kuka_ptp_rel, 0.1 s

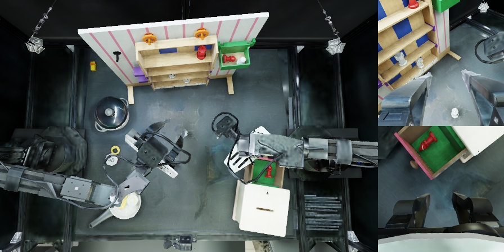R joints -5 -7 26 6 78 42, 1 -192 143, -10 -14 -98, -67 74 -3, 36. L joints -15 -2 17 72 64 -94, 73 26 280, 74 -56 -38, -62 -79 -4, 39. Camera 15 -2 855, 11 -1 -99, 0 -100 1

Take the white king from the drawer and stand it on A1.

R: PTP_REL {A1 -0.08, A2 0.05, A3 -0.01, A4 0.21, A5 0.21, A6 1.22}
R: GRIP(36.3)
L: PTP_REL {A1 -0.49, A2 1.39, A3 -0.04, A4 0.37, A5 1.24, A6 -1.64}
L: GRIP(39.1)
